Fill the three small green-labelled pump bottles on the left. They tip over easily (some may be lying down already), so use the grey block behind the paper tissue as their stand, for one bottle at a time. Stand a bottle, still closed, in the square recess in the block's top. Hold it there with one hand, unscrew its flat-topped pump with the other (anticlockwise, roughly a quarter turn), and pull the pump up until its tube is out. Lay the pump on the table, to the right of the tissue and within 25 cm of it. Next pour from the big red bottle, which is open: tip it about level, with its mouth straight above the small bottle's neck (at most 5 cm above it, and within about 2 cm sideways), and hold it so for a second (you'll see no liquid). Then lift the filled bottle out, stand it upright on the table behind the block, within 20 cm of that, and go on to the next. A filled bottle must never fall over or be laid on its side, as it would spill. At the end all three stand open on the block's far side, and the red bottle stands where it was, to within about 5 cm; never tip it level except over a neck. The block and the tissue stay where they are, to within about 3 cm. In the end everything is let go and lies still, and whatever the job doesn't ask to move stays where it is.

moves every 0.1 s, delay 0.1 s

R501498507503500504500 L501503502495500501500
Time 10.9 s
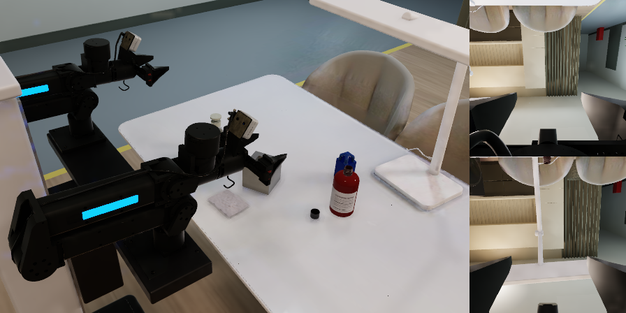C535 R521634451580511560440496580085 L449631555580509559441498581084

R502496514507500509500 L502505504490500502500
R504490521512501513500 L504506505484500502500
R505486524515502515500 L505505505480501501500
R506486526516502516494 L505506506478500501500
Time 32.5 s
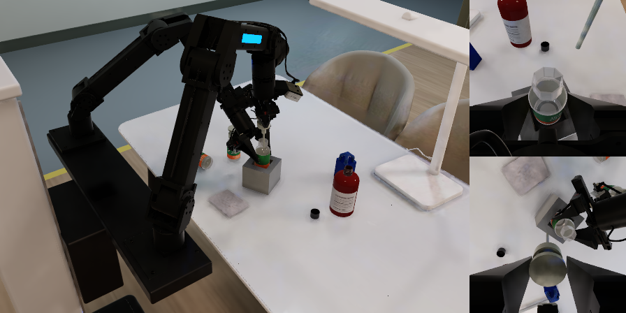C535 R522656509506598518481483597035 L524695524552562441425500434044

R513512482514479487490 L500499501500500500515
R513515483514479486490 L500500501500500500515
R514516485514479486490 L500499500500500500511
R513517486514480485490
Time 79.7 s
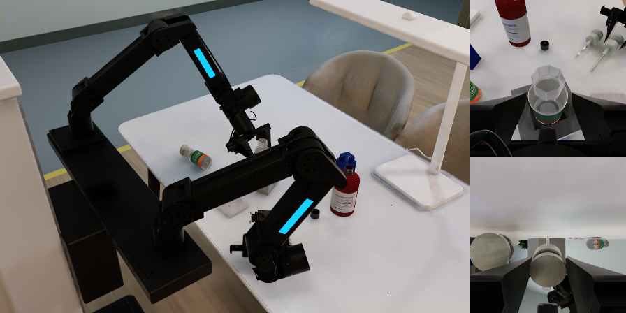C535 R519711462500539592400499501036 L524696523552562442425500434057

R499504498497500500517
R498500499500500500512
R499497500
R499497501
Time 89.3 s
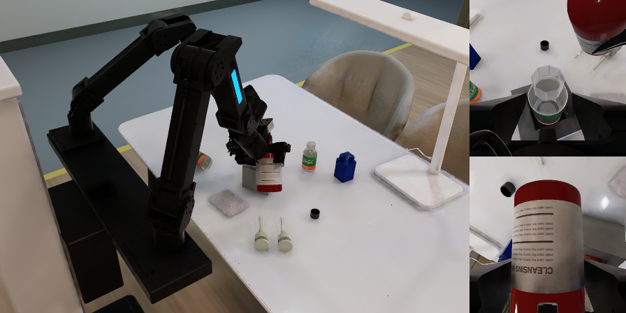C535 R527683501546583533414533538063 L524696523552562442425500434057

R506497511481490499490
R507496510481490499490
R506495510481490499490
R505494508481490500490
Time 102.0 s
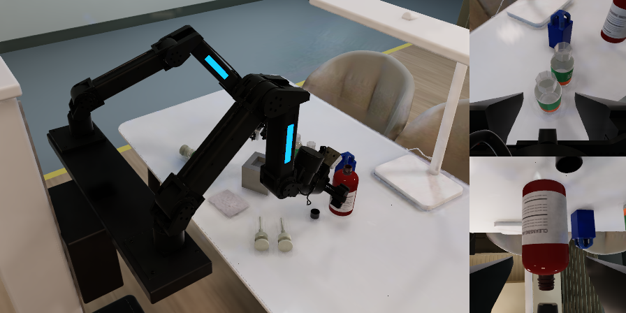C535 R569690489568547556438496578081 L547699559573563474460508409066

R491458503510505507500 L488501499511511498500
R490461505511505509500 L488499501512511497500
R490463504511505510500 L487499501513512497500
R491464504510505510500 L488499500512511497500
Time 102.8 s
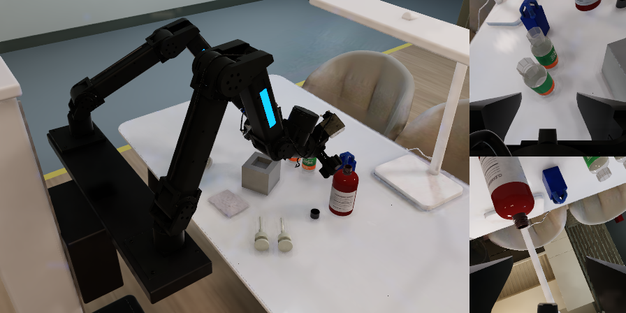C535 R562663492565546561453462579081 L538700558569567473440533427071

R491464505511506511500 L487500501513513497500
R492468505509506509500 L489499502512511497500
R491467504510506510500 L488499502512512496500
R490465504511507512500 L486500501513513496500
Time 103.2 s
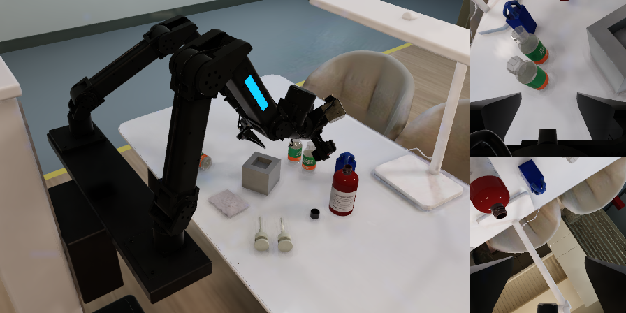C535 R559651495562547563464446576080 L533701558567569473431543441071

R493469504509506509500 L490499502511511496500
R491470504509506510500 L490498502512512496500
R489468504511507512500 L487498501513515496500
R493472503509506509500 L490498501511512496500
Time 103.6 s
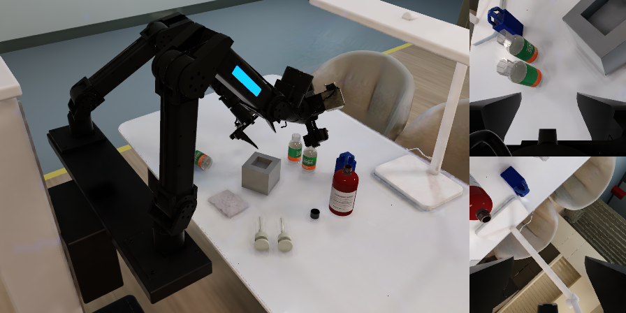C535 R555640497560548565478432570080 L528701558565571473426552458071

R493471503509507510495 L488499501511513496500
R489469504510508513495 L486500500513515496500
R487460506514509514495 L483499501515518495500
R487462505514509515500 L483499501516518495500
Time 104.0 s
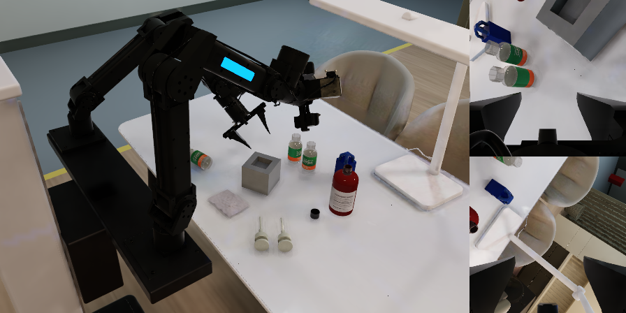C535 R551629499557548567495421561076 L522702558563573472422559479071

R487466504513509516500 L482500501516519495500
R487467504513509516500 L483500501516519495500
R487469505513510517500 L482500501515519495505
R487470505513510517500 L482499501515520495505
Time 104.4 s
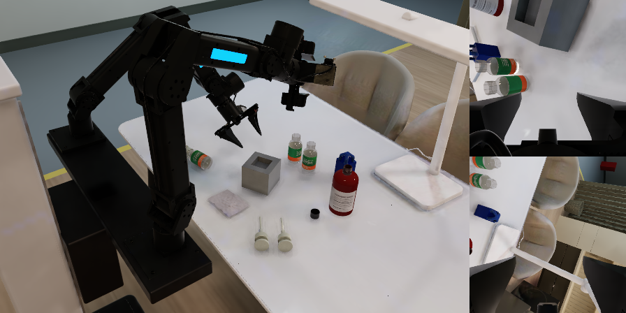C535 R547618502554548569518413546075 L515702558560575471424564507072

R487473504512510517495 L482499501514520494500
R487474503512510516495 L482499501514520494500
R486475503512510516495 L482500500514520494500
R486476504512510517500 L483499500514521494500
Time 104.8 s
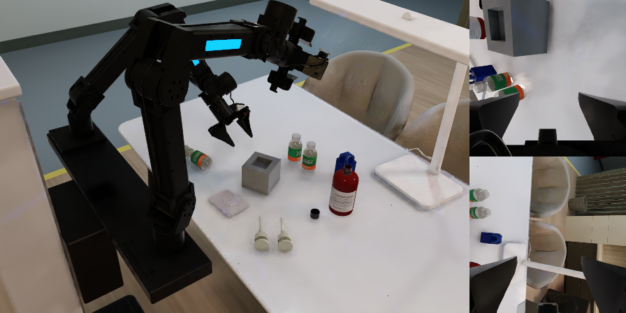C535 R541609505551548571542414529071 L508703558557577470432564535076

R487478504512510517500 L483499500514521494500
R487480503512510517500 L483499500513521494500
R487482503511510517500 L483499500513521493500
R487483504511510517500 L482499499512521493500
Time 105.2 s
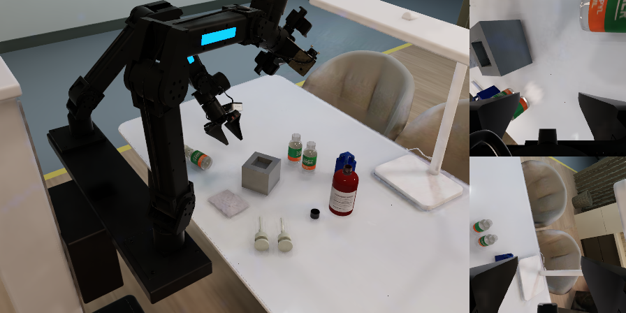C535 R536602508548549573563423510070 L501703558554578469447560560076

R488485504511510517494 L483499499512521493505
R488488504511510518494 L483499499512521492500
R488490504511510518495 L483499499511521492500
R487491504511510518500 L483498500511521492500
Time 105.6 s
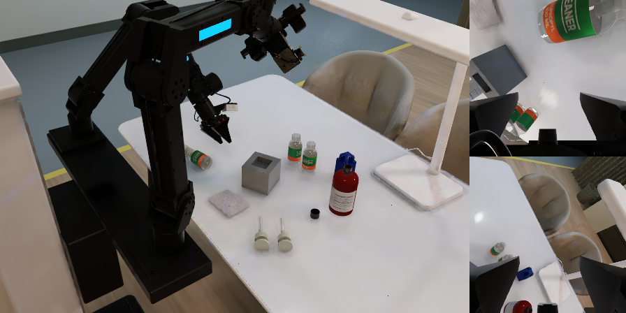C535 R531598511545549575579439493066 L493704558551579467468553578080

R487492504510510518500 L483498499511521492500
R487491505510510518500 L483498498511522492500
R492493502507507511500 L483499498510522492500
R498495498503504504500 L483498498510522491500
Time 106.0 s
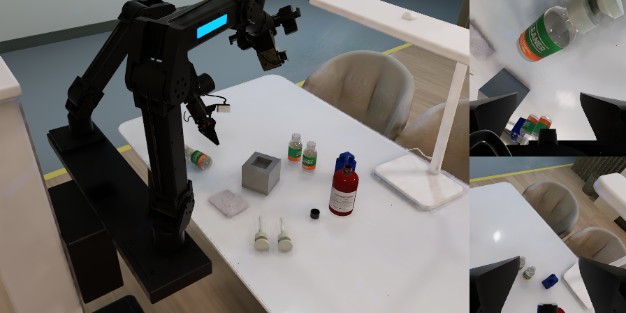C535 R526596514542549576589460477065 L486704558549580466493543590080

R501496497 L482498498510521491500
R501496497 L483498498510521490500
R501496497 L483498498509521490500
R500496497 L483498498508522490500
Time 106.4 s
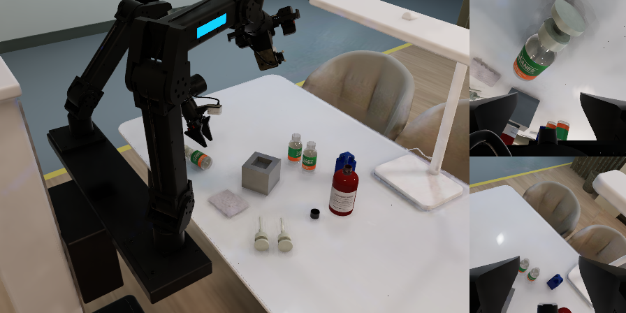C535 R526596514542549576589463475065 L479705559547581464519530593080

R501496497 L483497497508522490500
R501496497 L483498496508521490500
R500496497 L490497496505514493500
R500496497 L492497496504513493500
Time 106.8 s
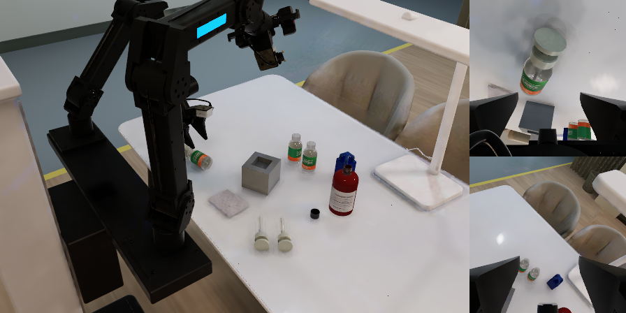C535 R526596514542549576589463475065 L472705559545580462543518588080

R501496497 L491497497504513493500
R501496497 L489497497504513493500
R501496497 L494497496502508495500
R500496497 L496497496501507496500
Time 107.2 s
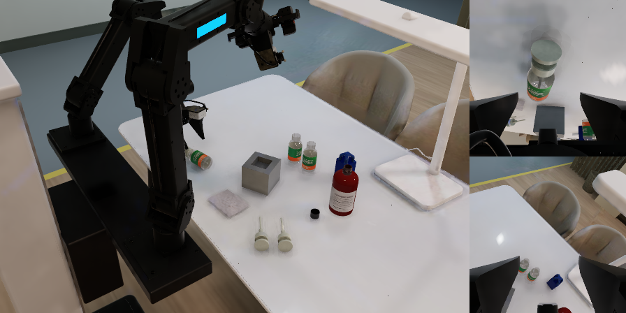C535 R526596514542549576589463475065 L469705559544580461556509582080

R500496497 L495497496501508495500
R500496497 L493497497502509495500
R500496497 L493497496502509495500
R500496497 L494497496501508495500
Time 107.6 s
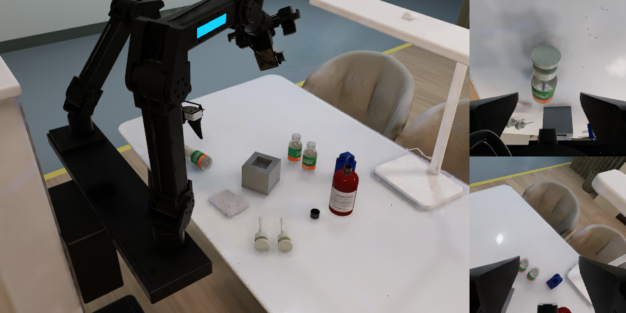C535 R526596514542549576589462475065 L466705559544580460564503577080

R500496497 L496497496500505497500
R500496498 L499497496499502498500
R500496498 L500497496
R500497498 L501497497
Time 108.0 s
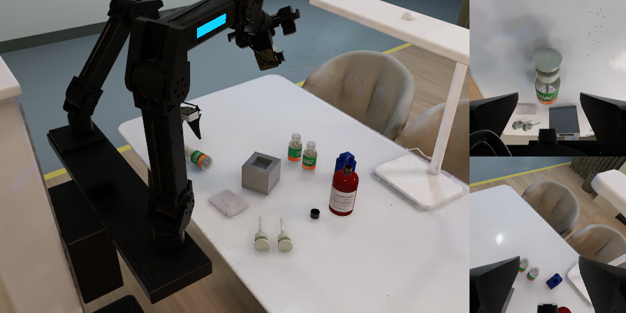C535 R526596514542549576589462475065 L465706559543580459568501573080

R500497498 L501497497
R500497498 L501497497
R500497498 L501497497
R500497499 L501497497
R500497499 L501497497
R500497499 L501498498
R500498498 L500499498
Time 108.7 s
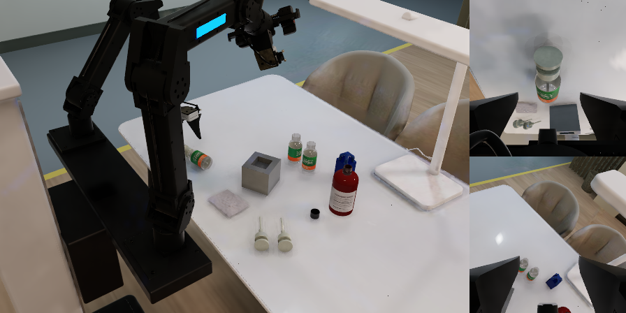C535 R526596514543549576589462475065 L465705558544580458568501573080

R500498498
R500498499
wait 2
L506509495
L510519491500499500500
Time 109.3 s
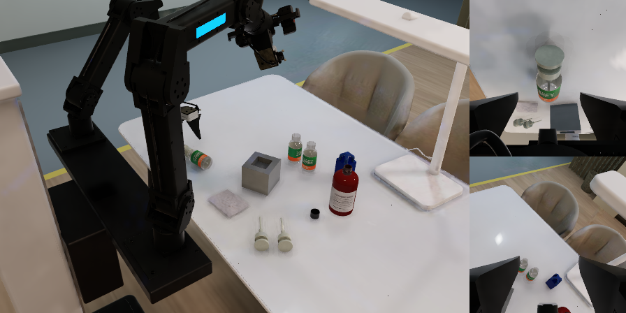C535 R526596514543549576589462474065 L465705558544579458568501573080

L514528487
L517530486
L513521491
L509514496
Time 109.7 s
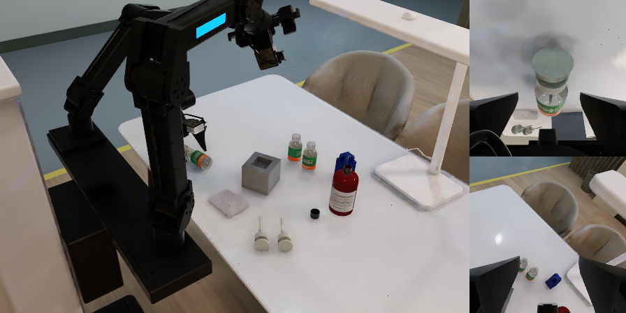C535 R526596514543549576589462474065 L470714552544579457569501573080

L507511498
L504508498500499500460
L502504499500499500460
L500502501500499500463
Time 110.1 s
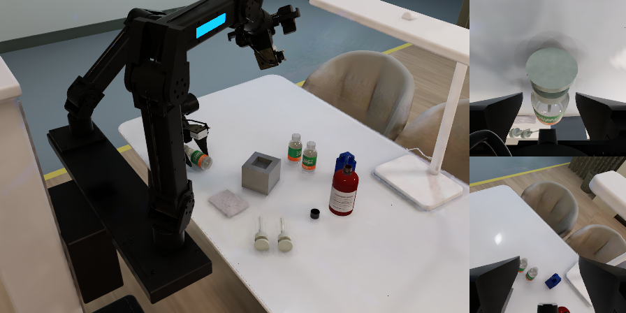C535 R526595514543549576589462474065 L472717551545579458568500573058

L500502501500499500482
L499502500500499501487
L499502500500499501487
L499502500500499501487
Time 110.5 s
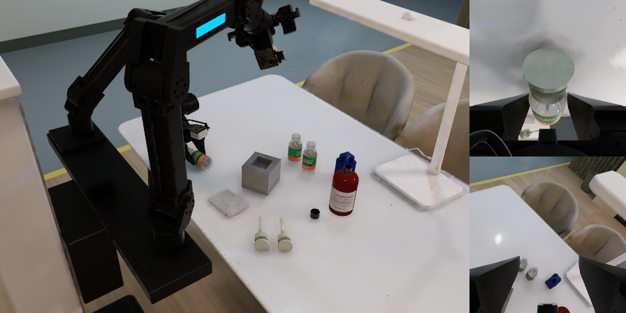C535 R526595514543549576589462474065 L472717551545579458568500573044

R502513499496501502500 L501489499498497502490
R504525497491501504500 L502475498497495503490
R506538496487501506500 L506476498495491504490
R507542496486500506500 L508486497493488505490
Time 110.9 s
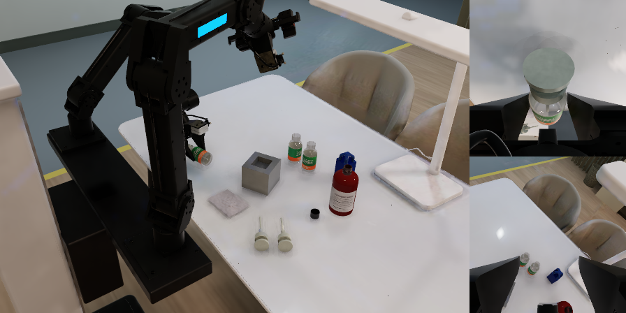C535 R526600513542555573590463476065 L473712551545579458565503576044

R506540496487500506500 L507494494492488506490
R506539496488500506500 L508493495491488506490
R505541496487500507500 L510492496491487506490
R505539496487500507500 L510492496491487505490
